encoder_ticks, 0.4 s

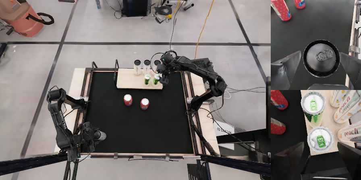R joints -39 88 77 -57 -11 -26, 197 -169 183, 9 41 -91, 98 -19 1, 67. L joints -73 95 67 -64 -45 -93, -234 263 133, 23 -67 -71, -94 -33 0, 76. Camera -292 9 1032, 40 1 -92, 1 -100 0
1608,3048,2919,1401,1923,1753,67,1219,3130,2811,1321,1542,990,76

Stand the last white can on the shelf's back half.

1656,2973,2916,1339,1948,1816,68,1219,3135,2811,1322,1541,984,43
